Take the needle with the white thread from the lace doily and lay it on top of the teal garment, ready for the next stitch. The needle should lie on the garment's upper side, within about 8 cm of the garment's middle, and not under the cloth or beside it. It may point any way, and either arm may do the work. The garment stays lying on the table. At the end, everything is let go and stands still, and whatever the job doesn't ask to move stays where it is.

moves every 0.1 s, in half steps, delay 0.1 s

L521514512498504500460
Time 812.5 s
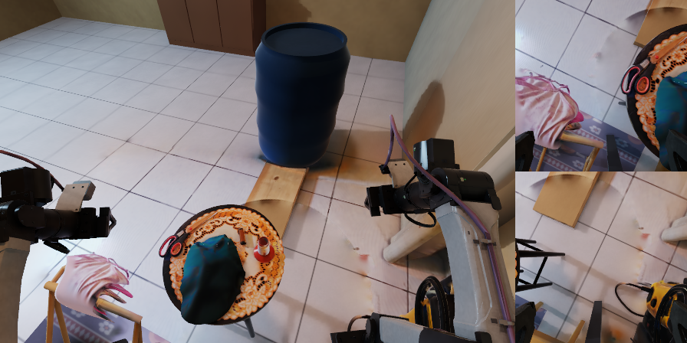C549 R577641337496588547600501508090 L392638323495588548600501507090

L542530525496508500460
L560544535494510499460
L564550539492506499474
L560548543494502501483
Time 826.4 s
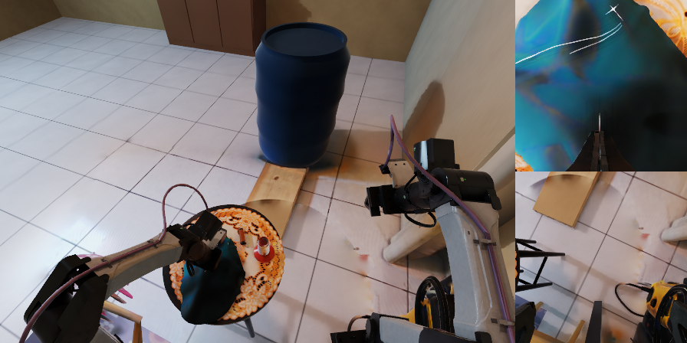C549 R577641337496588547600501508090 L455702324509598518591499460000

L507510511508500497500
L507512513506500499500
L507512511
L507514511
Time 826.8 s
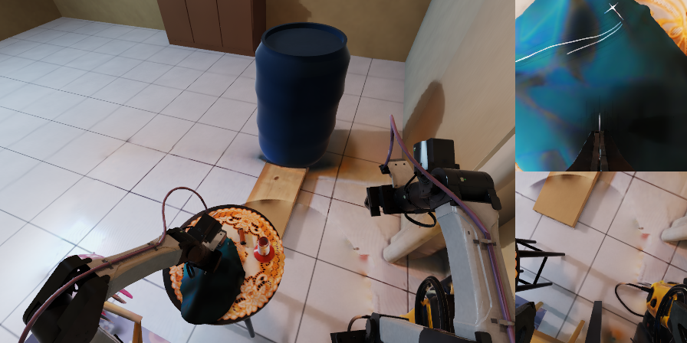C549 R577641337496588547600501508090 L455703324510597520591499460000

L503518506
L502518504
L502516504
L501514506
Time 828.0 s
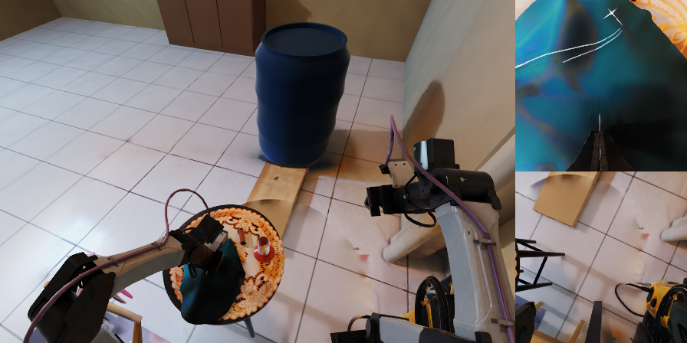C549 R577641337496588547600501508090 L456706325510597521591500459000

hold
hold
L500500500500498500514
L500500500500498500512
L500500500500500500509
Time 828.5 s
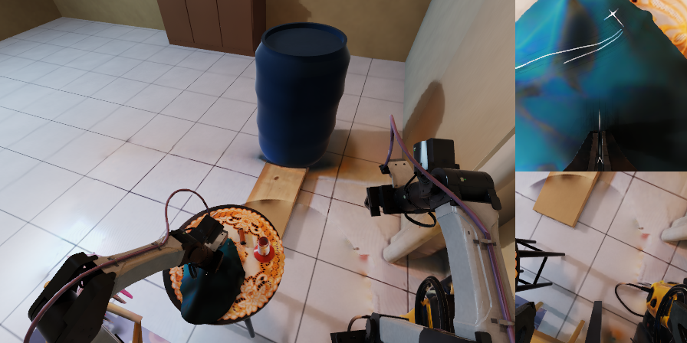C549 R577641337496588547600501508090 L456706325509597522592500460012

hold
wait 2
L500480500
L500460500
L495420489500500500523
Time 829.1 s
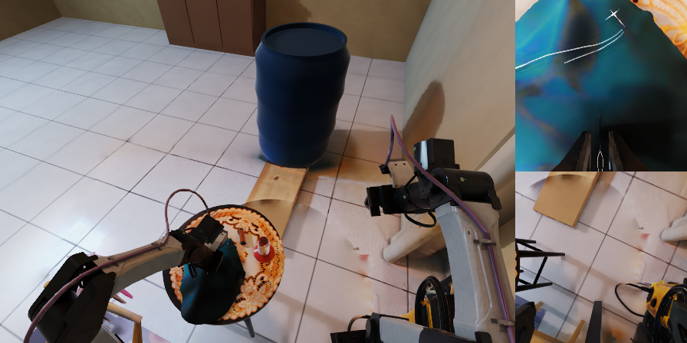C549 R577641337496588547600501508090 L456706325509597521592500460012

L490382483502500498523
L480368466504500496513
L468378448
L469426450
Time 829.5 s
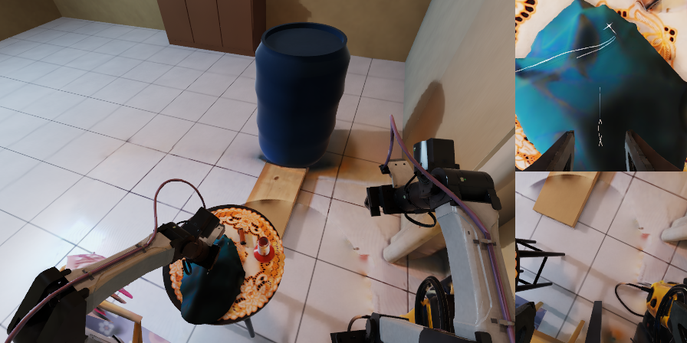C549 R577641337496588547600501508090 L454689323511596525592499460034

L476464463494500503500
L488486481494500503500
L495488491
L498486498
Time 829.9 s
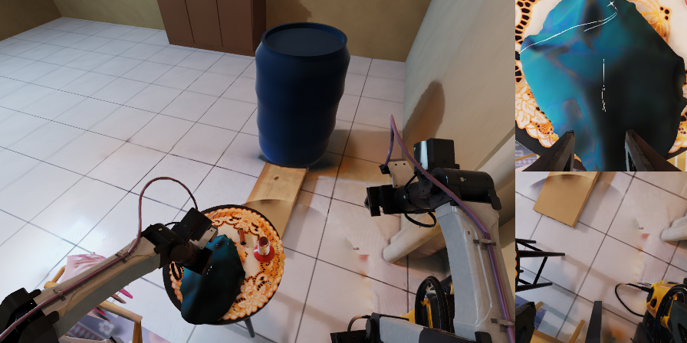C549 R577641337496588547600501508090 L451686318509597521592500460034

L500486500
L502486502
L502488502
L500492502
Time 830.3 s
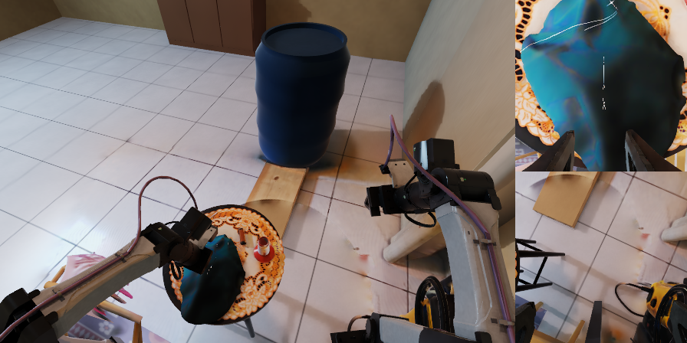C549 R577641337496588547600501508090 L451685318509597521592500460034

L500494500
L500496500
L502496500
hold
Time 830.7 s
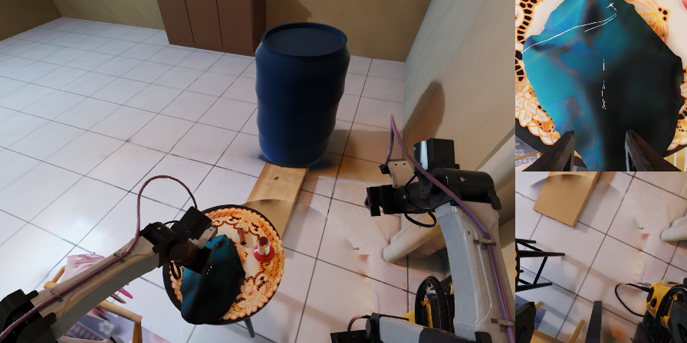C549 R577641337496588547600501508090 L451684318510597522592500460034

hold
hold
hold
hold
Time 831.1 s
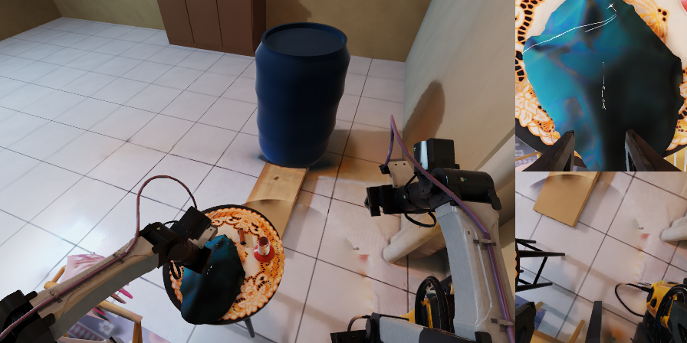C549 R577641337496588547600501508090 L451684318510597522592500460034

hold
hold
hold
hold
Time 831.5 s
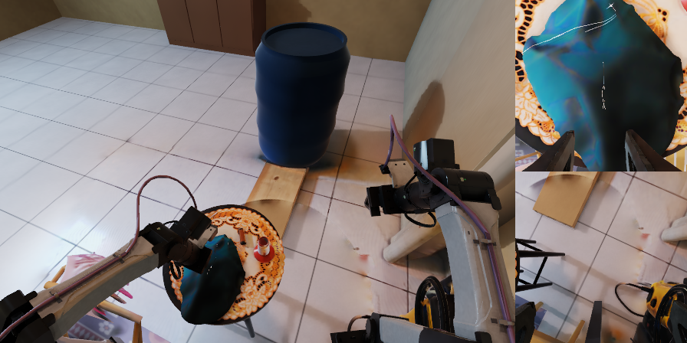C549 R577641337496588547600501508090 L451684318510597522592500460034

hold
hold
hold
hold
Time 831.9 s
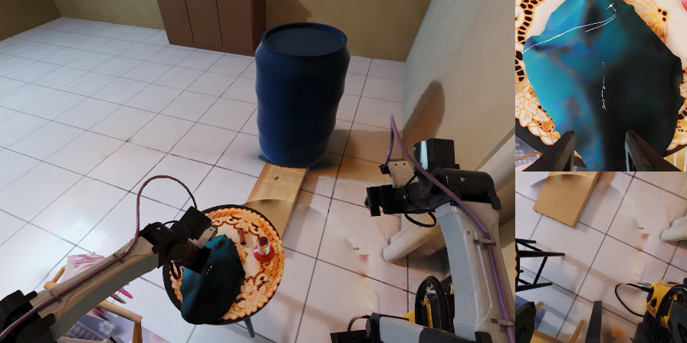C549 R577641337496588547600501508090 L451684318510597522592500460034

done
